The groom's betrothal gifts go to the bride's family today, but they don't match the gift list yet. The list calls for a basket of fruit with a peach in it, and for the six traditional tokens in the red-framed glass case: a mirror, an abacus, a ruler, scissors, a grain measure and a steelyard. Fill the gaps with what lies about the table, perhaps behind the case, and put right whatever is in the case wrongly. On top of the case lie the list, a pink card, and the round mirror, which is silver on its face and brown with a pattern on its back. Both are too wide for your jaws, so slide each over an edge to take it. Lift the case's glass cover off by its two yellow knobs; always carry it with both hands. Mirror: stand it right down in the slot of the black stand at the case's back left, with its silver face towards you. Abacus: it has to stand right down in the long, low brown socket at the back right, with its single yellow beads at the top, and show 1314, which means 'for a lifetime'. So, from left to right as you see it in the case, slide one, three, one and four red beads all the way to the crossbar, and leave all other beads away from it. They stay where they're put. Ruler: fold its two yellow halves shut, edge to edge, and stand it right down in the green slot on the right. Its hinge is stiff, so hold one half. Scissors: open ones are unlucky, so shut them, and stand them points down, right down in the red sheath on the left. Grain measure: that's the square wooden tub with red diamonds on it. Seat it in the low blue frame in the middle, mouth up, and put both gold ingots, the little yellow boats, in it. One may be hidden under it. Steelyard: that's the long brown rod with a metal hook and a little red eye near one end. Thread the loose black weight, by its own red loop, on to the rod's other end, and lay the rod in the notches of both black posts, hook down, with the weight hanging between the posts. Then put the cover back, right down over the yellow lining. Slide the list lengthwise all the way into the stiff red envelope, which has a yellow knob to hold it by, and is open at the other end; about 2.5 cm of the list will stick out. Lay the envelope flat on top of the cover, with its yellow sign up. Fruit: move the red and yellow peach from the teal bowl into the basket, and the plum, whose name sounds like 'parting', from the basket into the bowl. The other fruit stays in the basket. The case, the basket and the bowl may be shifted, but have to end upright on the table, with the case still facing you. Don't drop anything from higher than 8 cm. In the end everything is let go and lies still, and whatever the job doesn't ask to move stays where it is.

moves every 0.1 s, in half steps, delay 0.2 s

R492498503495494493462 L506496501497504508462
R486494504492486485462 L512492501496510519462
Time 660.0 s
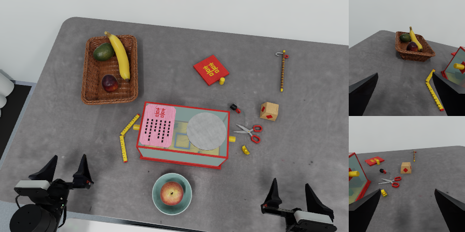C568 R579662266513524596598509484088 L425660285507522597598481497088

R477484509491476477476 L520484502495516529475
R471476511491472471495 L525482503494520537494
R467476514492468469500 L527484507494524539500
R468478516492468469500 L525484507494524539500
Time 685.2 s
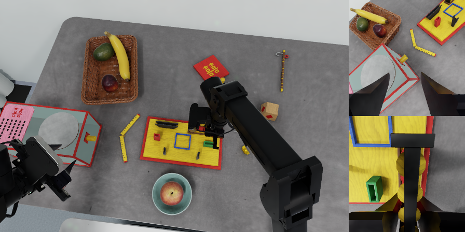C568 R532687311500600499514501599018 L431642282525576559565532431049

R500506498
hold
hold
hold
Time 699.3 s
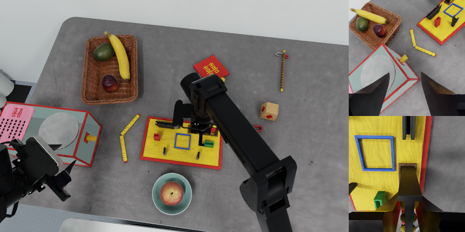C568 R522684313506600498513501599017 L431642282525576559565532431049

R500494498
R500496498
hold
hold
R500496500
R500494500
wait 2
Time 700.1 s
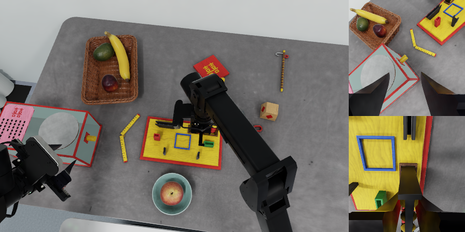C568 R522683313506600498513501599017 L431642282525576559565532431049

R500498500502500500514
R500498500502500500511
R500498502502500500507
hold
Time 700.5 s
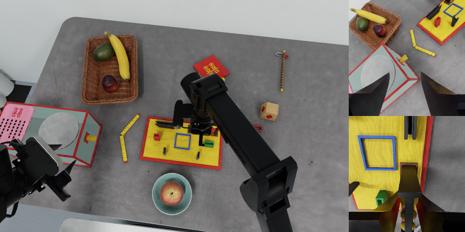C568 R522683312506600497513502599025 L431642282525576559565532431049

hold
hold
R490496503500500502500
R482490504501500506500
R476488501501500508500
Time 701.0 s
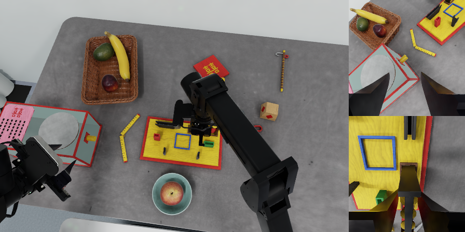C568 R522682313505600498513501599028 L431642282525576559565532431049

R475494497497500506500
R483506496
R495518493
R499518494
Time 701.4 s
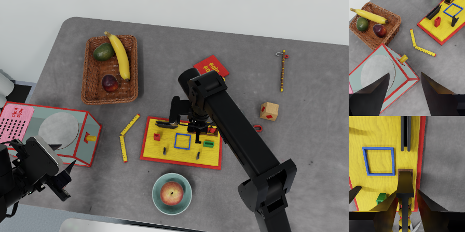C568 R518679314501600501513499599028 L431642282525576559565532431049

R498510500
R498504500
R498504500
R500506498
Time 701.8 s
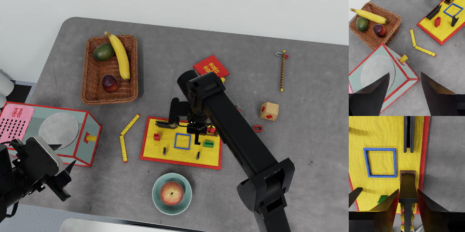C568 R518681313502600499513501599028 L431642282525576559565532431049

R500506498498500502484
R500506498498500502484
R500502500500500500491
hold
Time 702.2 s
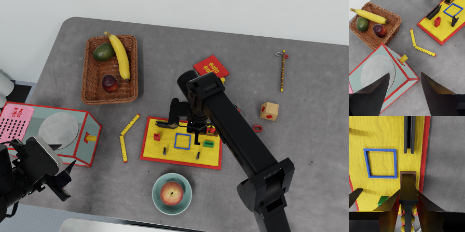C568 R518681313501600499513501599021 L431642282525576559565532431049

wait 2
R500494500500500500506
R500488502
R500484500
R500486500
R500492500
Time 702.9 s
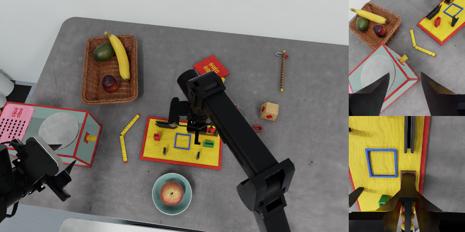C568 R518680313501600499513501599017 L431642282525576559565532431049

hold
hold
hold
R500502500
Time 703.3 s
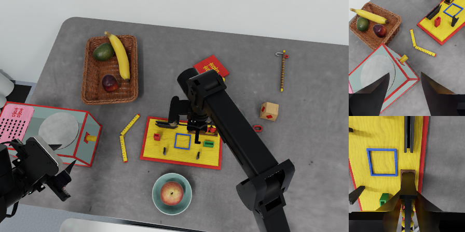C568 R518679313501600499513501599017 L431642282525576559565532431049

R500506500
R500506500
hold
hold
hold
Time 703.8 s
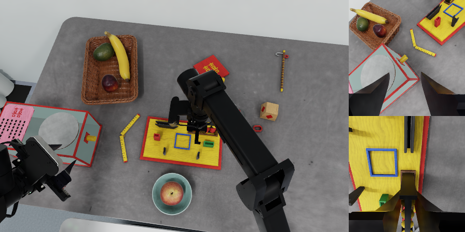C568 R518680313501600498513501599017 L431642282525576559565532431049

R500500500500500500518
R500500500500500500518
R500498500500500500511
hold
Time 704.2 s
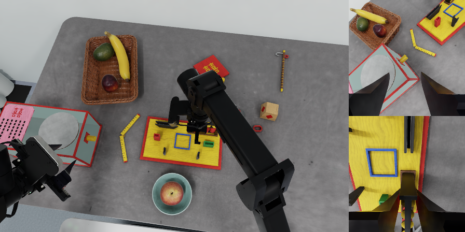C568 R518680313501600499513501599028 L431642282525576559565532431049

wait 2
R510474499504500500500
R520450496508500499500
R530432499512502499540
R534432502514504498540
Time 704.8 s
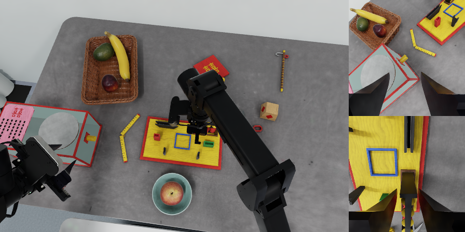C568 R518677313501600500514500599033 L431642282525576559565532431049

R540454515512518501526
R544470529514530502507
R549480539515540504500
R547480541517542506500
